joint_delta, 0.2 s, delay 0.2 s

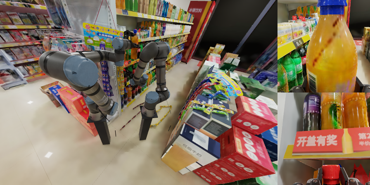R joints -65 -112 -137 -86 241 -167, 506 -17 804, 51 77 37, 83 -55 0, 32. L joints -116 -68 -122 -1 86 1, 390 -114 1139, 84 -50 -19, -51 -86 0, 69. Camera -576 3 1346, 75 -17 -63, -14 -99 9

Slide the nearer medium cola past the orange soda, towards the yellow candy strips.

R501486530513414553468 L500500500500500500460
